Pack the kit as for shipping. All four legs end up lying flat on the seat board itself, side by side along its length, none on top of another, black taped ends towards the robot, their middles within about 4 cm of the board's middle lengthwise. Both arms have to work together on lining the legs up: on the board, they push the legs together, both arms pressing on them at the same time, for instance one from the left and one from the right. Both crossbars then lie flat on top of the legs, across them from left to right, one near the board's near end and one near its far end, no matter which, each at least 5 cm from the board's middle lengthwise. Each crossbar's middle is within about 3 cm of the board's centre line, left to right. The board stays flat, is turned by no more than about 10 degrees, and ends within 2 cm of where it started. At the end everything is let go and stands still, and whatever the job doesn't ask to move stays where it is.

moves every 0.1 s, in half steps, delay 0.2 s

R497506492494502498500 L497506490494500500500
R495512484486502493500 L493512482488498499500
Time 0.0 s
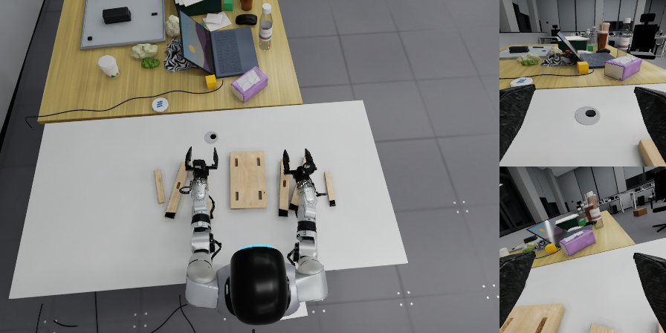C567 R541745371485488598593533518082e544745277 L455748373501494600600502499082e461738282

R490522471477504491500 L490516469478498499500
R484528463469504486500 L490516461472498498500
R483530457465506484494 L487520453468496498493
R481532457463506484494 L485522451466496498493
R481534455463506484494 L483526447464496498493
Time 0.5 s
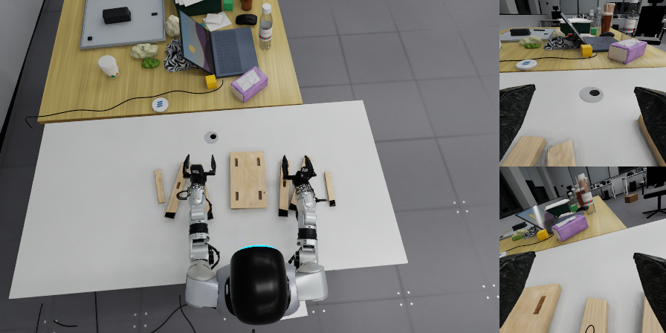C567 R539751364490509599596528507078e544747271 L452753365499513599600501501078e459743274

R483536453461506484500 L483530445464496496500
R485538451461506482495 L482532443464496496495
R485540451461506482500 L480534443462494496500
R487544449461508482495 L478534442462494498495
R487542451463508484500 L479534445464494498500
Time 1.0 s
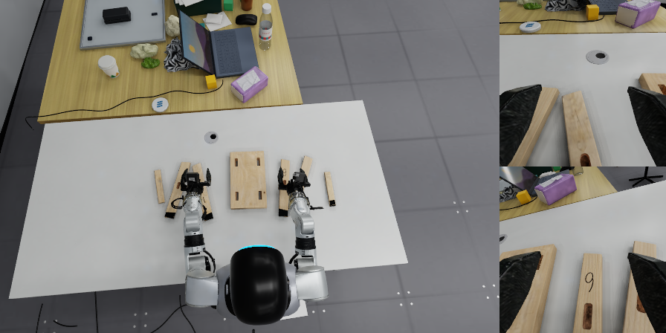C567 R536757356496534594598517498071e543749267 L449758354497536593600500503070e457745268

R492532463473506488500 L483526459474496498500
R496528468477504491500 L484524465478496499500
R494524472479502491500 L484522467480496499500
R494520474479502491500 L484522467480496499500
R495516480482502493500 L488518471484496499500
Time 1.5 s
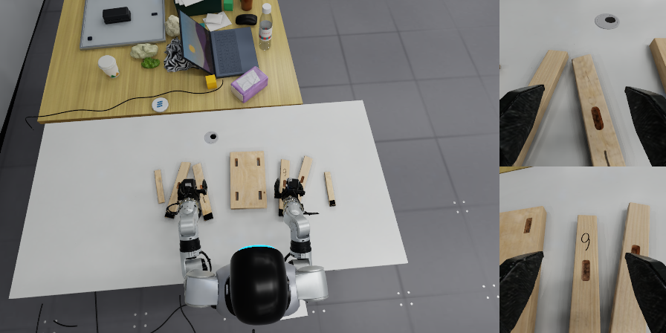C567 R534764347504554584599506491068e539749267 L446763345495555584600500506067e454745266

R497516482486502493495 L488518475486496499500
R499512488492502496495e496500500 L491512483492498500500e496500496
R497510490492502496500 L491512483492498500500
R495508492494500500500e500500500 L491510487494498500500e496500498
R493510490492500500500 L489512485492496500500
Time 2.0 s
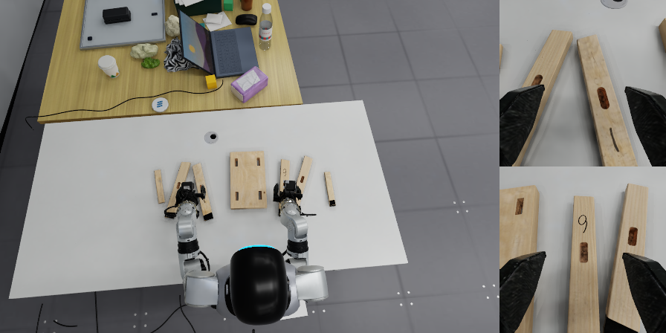C567 R534765345508560580599502488064e537749268 L445765342494560580600500507067e454745266

R492508494494498500500e502500502 L491510487492498500500e496500498
R495510490492500498500 L491510485492498500500
R491508491494498500500e502500502 L493508490494498500500e496498498
R495510490492500498500 L491508487494498500500
R491508491494498500500 L493508488494498500500
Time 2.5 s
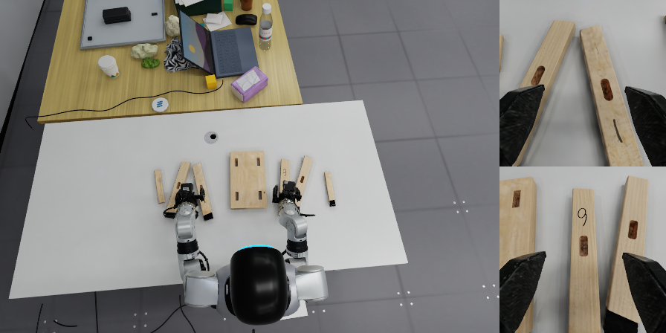C567 R533767343510563577599500487064e537749268 L444766340494563578600500507067e453745266

R496508494 L493506492
R494506496 L492506494
R494506498 L494504494
R496506498 L494506494
R496506498 L492504494
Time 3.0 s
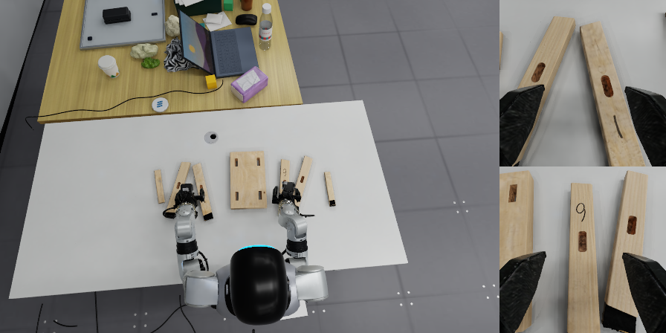C567 R533767342510564576599499487064e537749268 L444767339494564576600500507067e453745266

R496504498 L494504496
R496502498 L496502498
hold
hold
hold
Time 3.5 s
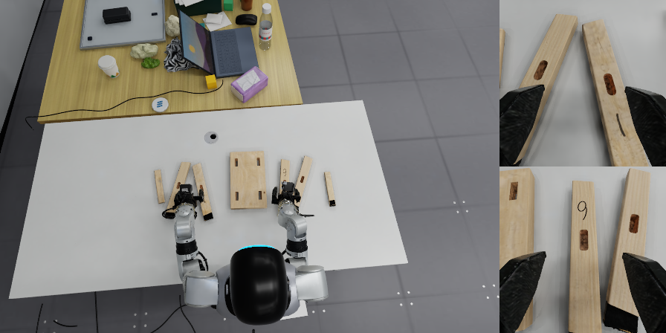C567 R532768342510564576599499488064e537748269 L443767339494565576600500508067e454745266

hold
R501514514496498500493 L512512507496492498492
R502528528490498499493 L523522513492484498492
R503540540488498501490 L533530522490476499492
R507548541486498501493 L533534524488470501495
R510550529492500500500 L523542521490476503500
R509546517 L509546519494484504500
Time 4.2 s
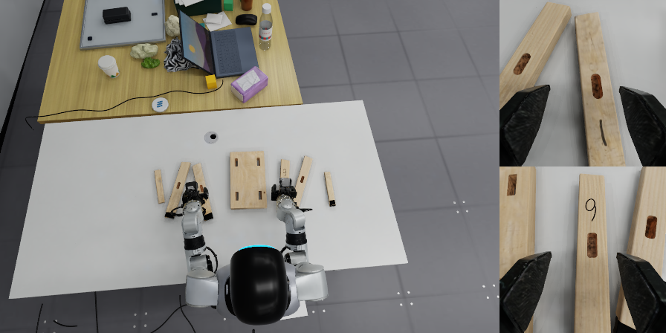C567 R531774348506569572600500492051e538747273 L450772342487569571598497520055e460745269

R509530511 L499538512498492506500
R508522506 L503526512
R510512505 L503512510
R508508504 L505506508
R508502504500502498476 L506500506502502502472
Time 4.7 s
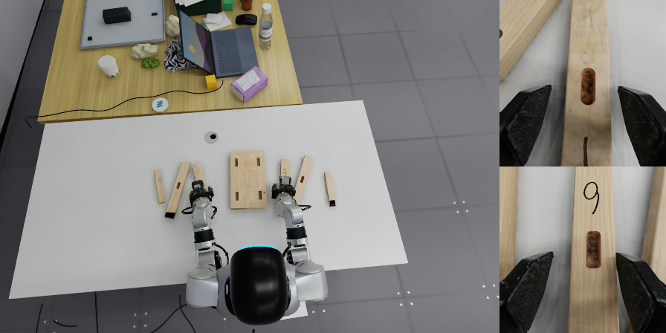C567 R531781350506571570600500491051e539746275 L450780344481572567596500528055e466745272

R510500503500502498476 L506498504502502502472
R508498502500502498488 L506496504502502502485
R506496502502500498493 L506496504502502502493
R506496502502500498493 L506496504502502502493
R506496502502500498493 L506496504502502502493
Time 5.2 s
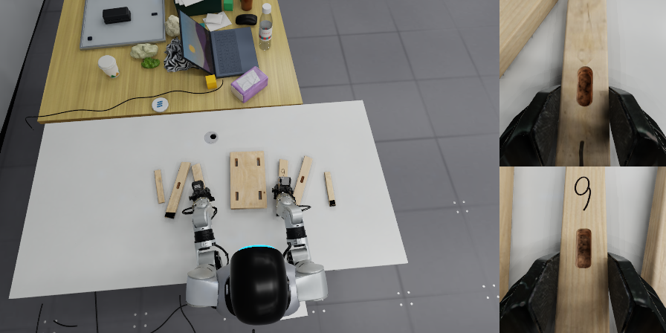C567 R531782350507571570600500491035e539746275 L450781344481571567596499528034e466745272

R506484502 L506484504
R504474502 L504472504
R502458502 L502456502
R500446504 L502444504
R496462502 L502460502
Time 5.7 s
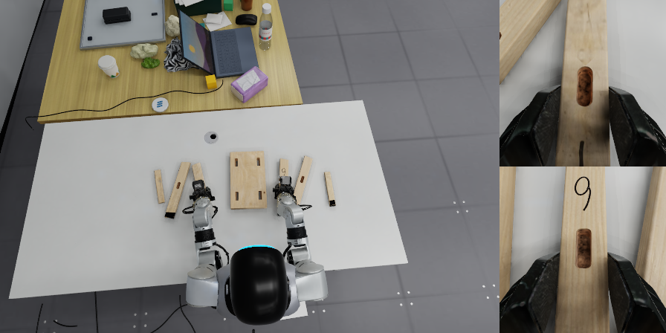C567 R533777350508571570600498491035e539746275 L451776344480571568596501527035e466745273

R496484500 L502480502
R494496500 L504494502
R494496502 L504496502
R494496502 L504494504
R494496502 L504494504
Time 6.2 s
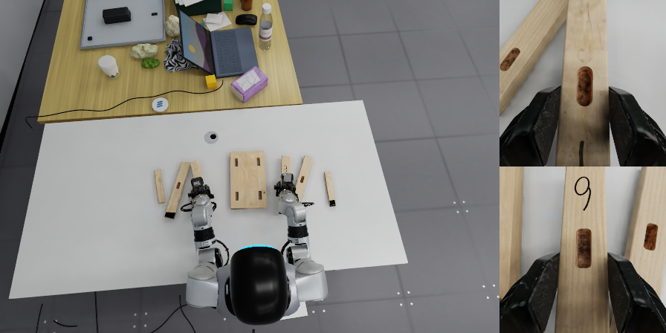C567 R533774350508571570600498491035e539745277 L450773344480571567596502528035e466744274

R496496502 L504496502
R496496502
hold
hold
hold
hold
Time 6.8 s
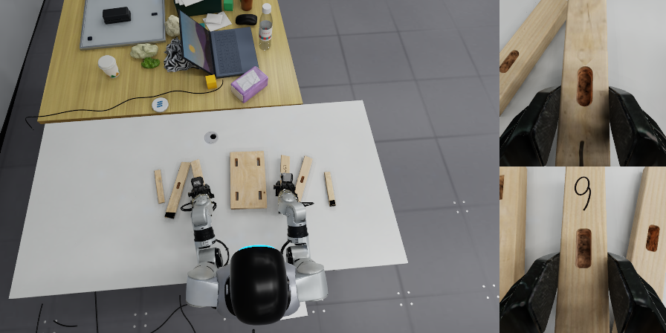C567 R532773350507570571600499491035e538745277 L451772344480571568596501527035e466744274

R486500505500498500490 L520500507500504500490
R469502512500496500490 L539500514500508500490
R475504508e489494509 L531502512500508500490e507496508
R492504503e496498504 L512502505e496498504
R479504509498496498490 L529502512500506502490
R481502509e489494509 L529502510498506500490e501496508
R492504503e494496506 L520502507e496496506
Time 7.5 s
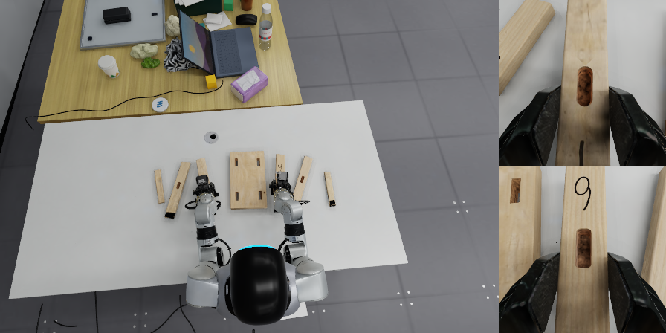C567 R527773352505571571600500493035e536744279 L456772347483570569597501524034e468744275

R478504507500496498490 L531502512500508500490
R480504507e492494507 L531502512500508500490e504496506
R475504508 L537502514500508500490
R486502505e494496508 L522500507e502496506
R496502504e498496506 L510500505e494498504
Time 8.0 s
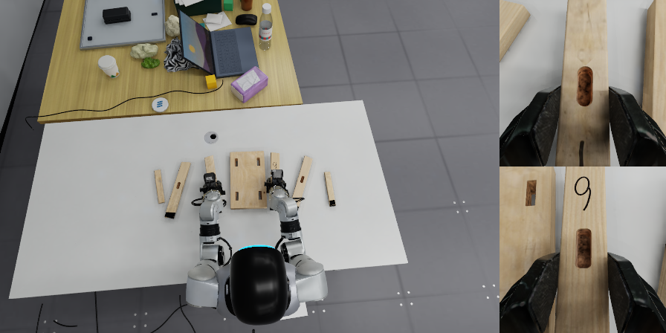C567 R523774354503571571600500496035e534743281 L463772349487571569598500519034e468743277

R477502509498496498490 L533500512500508500490
R477502509e491492511 L529502512500506500490e503494510
R488504505e496496506 L520502507e498496506
R498504500e502500500 L504502500e494500502
R480502507500496498490 L529500512500506500490
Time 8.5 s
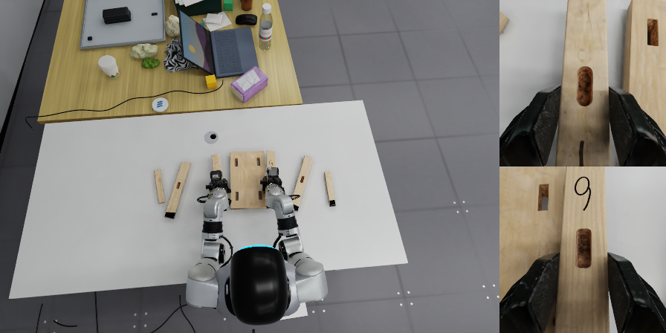C567 R520774355503571570600499497035e533742282 L468773351489571569599500515034e469742279

R478500507e494494508 L531500512500506500490e505494510
R482502507 L527502510500506502490
R492502503e498498504 L514504503e498498504
R496500504e504498504 L506500504e498498504
R480500507500494500490 L527500512500506498490
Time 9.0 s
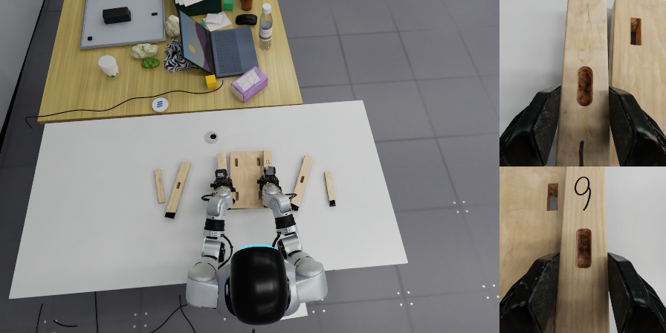C567 R517774356502571570600499499035e532741284 L473773352491571569599501512034e469741280

R482500507e496494508 L523498511e505492510
R492502505e500496504 L514500507e502496506
R484504507 L527502510500506500490
R484500507 L521500509
R492502505e498496504 L512500507e502494506
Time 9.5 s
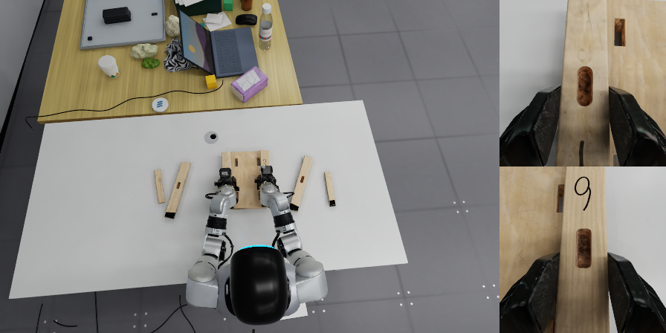C567 R513774357500572570600499501035e531740285 L477773354494572570600500509034e470739282

R492506503500498498490 L516504507500504500490
R492506503e500498502 L514504507e500494508
R496504504e504498502 L508502504e498496504
R492506505502498498490 L520504505500504500490
R490508503 L516508507
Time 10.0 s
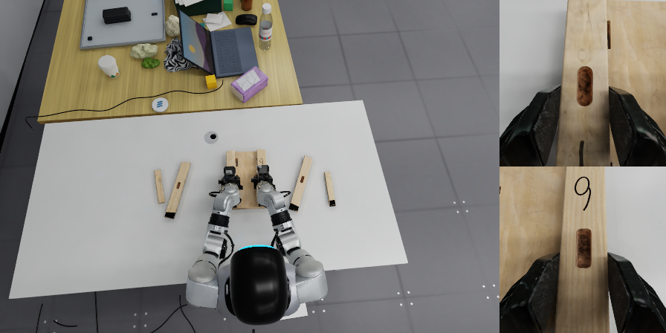C567 R511775358499572570600499502035e530739286 L481774355496572570600500505034e471738283

R496510504 L510514507
R498506502 L504512504
R502506502 L502506504
R502504502500500498514 L500504502502500502514
R502504502500500498507 L500504500500500502507
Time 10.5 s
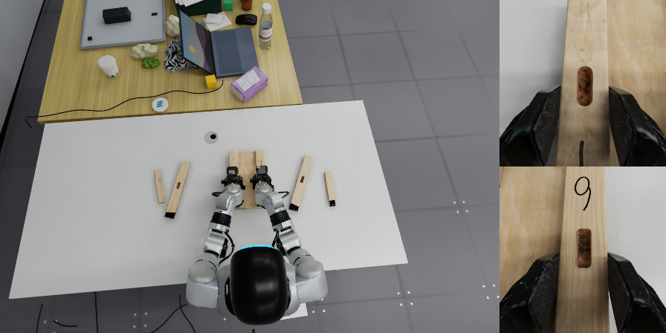C567 R510777358500571570600499502036e530739286 L482776356497571570600500505036e471738284

R504500502 L500500500
R504496502 L498498500
R504474500 L498476500
R502452500 L500452500
R502460500 L500460500
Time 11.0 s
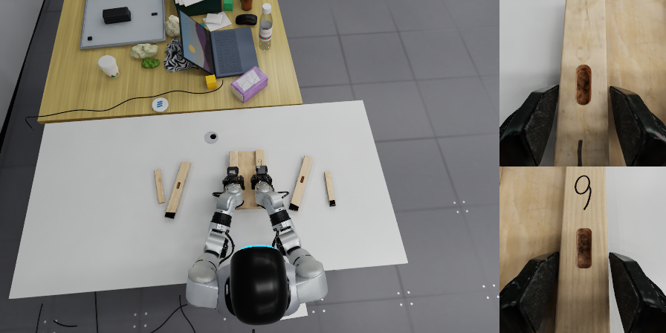C567 R509776358499571570600498503041e530738286 L483775356496572570600501505041e471738284

R500484500 L502482500
hold
hold
hold
hold
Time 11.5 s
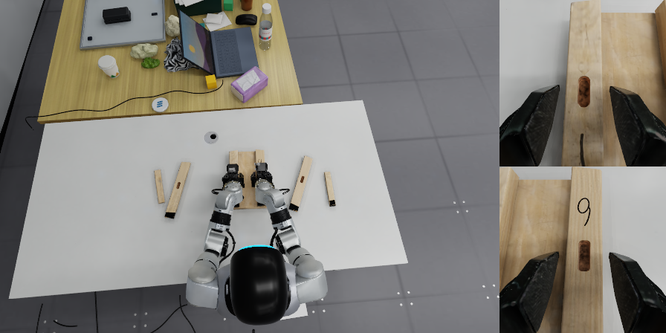C567 R510771359500571570600498503041e530738287 L482770356496571570600501505041e470737284

R516502495500504500500 L474502492500504500500
R535502492502508500500 L447502485502506500500
R547502489502512500504 L429500482504510498504
R555502489502514500500 L431498480504512498500
R557502488502516500500 L433498482504512498500
R559502486504516500500 L433498480502512498500
R561502486504516500500 L429500480502512498500
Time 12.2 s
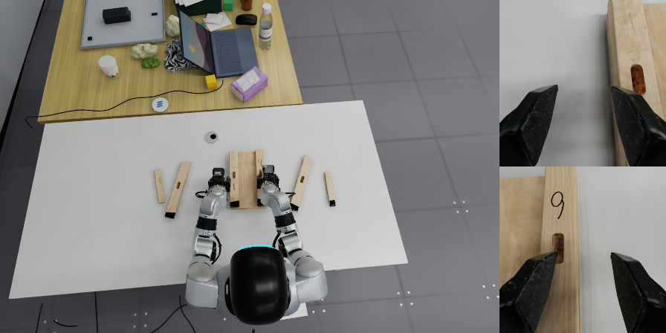C567 R518771356505570571600499495045e533741284 L467771352500570571600501499044e459739280

R561502488504516500500 L427502479502510498500
R561502488502516500506 L427502479504510496506
R561504486502516500506 L425500481506510496506
R563504484502518500500 L423498481506510498500
R559504486502516500500 L423498483504508498500
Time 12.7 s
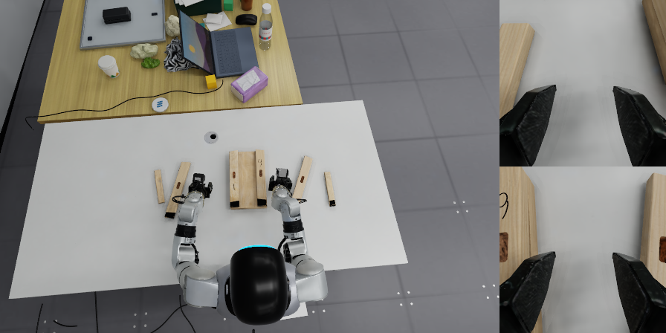C567 R531772354513569572598499483050e537744280 L450771347506569572600501491050e446738273

R553504487502514500500 L425500483502506498500
R545504489502512500500 L433502484502504498500
R537504490500510500500 L443502486504504500500
R531502492500508500505 L449500489504502502505
R529504492500508500505 L452498491502500502505
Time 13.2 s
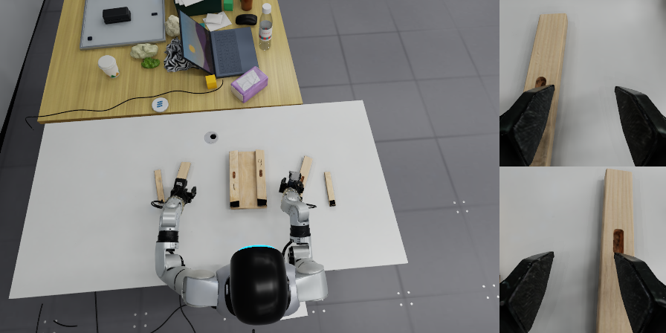C567 R542772352520567571596500473050e540746277 L438772344513568572599498484050e437734268

R525508490500506498500 L458500491
R521506491 L460500492502500504500
R520504493500504498500 L464498492
R518504495500506500500 L464498492
R518506493 L466500492
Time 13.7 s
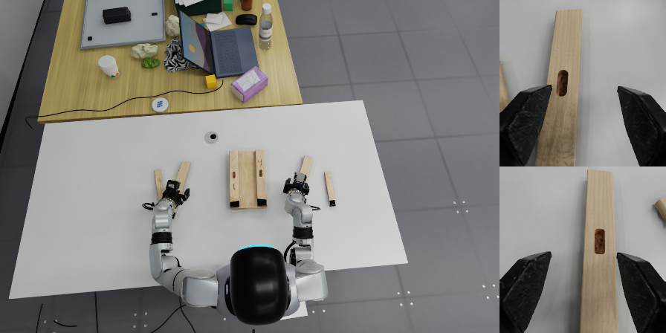C567 R546772351524567571595500469054e541746275 L432772343515566573598498481054e435732267

R518506493 L465500490500498502500
R512506493 L470500492
R510504495 L476498495
R506504494 L480498495
R506506494 L482496497
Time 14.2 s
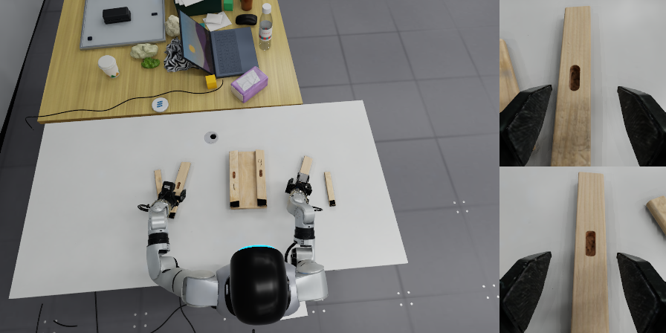C567 R548772350524567570594500467054e542746275 L430772342516566573598497481054e434731267

R506506494 L482496497
R506506494 L480498497
R504504496 L484498497
L490498497
L496498498
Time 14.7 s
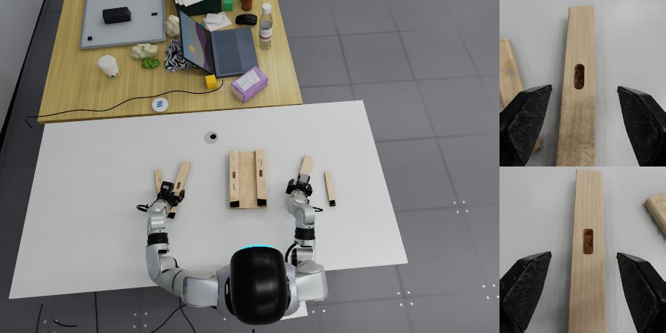C567 R549773350525567570594500467054e542746275 L428772342515566573598499481054e434731267

hold
hold
hold
R505514510496502500500 L499514510494502504500
R511528523490500501500 L501530520490502505500
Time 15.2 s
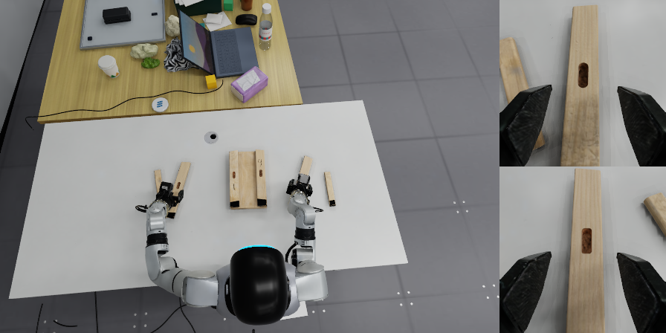C567 R549773350525567570594500467054e543746275 L427772342515566573598499482054e434731268

R511540521490500501500 L503544518490502503500
R511544515494502500500 L504554506492502501500
R505536508 L502542502
R504524506 L502528502
R502510506 L504516502
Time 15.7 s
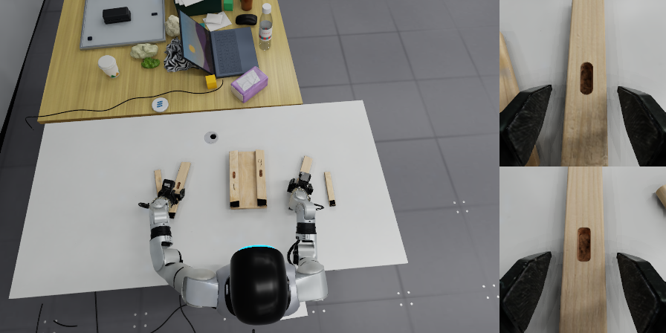C567 R551781352524571566594500466054e544745278 L427779345513570570598500481054e437731273

R502506504 L506512504
R502502504500500498472 L508506504500502500472
R502500504500500498472 L508504502500502500472
R502498502500500498485 L508500502500502500485
R502498502500500498493 L508500502500502500493
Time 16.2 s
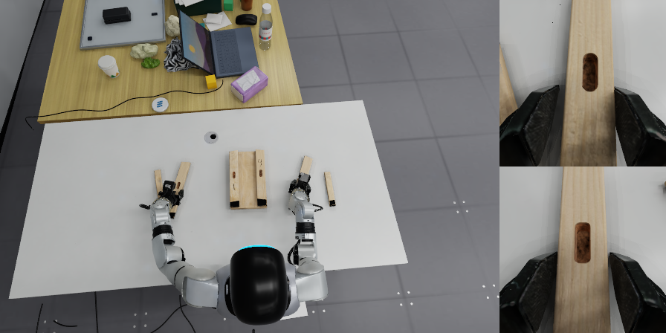C567 R551783353524571566594500466035e544745278 L427781345513570570598500482034e438731274

R500498502500500498493 L508502502500502500493
R500498502500500500493 L506502502500502500493
R500486502 L506490502
R498474502 L504476500
R498456502 L504458502
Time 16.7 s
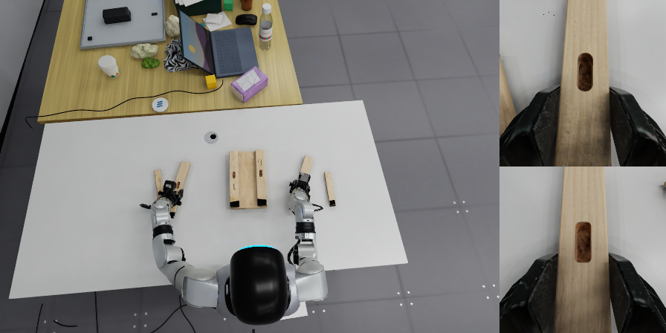C567 R550782353524571566594499467035e544744278 L428781345513571569598501480035e438730274

R500446502 L502446502
R498462502 L502462502
R498482500 L502480502
R496496500 L500494502
R496496502 L498494502
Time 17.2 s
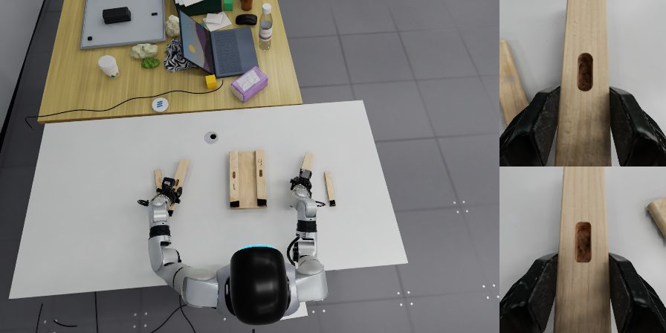C567 R551775353525571566594498467035e544744280 L428774345514571569598501480035e436729272

R496496502 L498494502
R496496502 L498494504
R496498502 L500494502
R496498502 L500498502
hold
hold
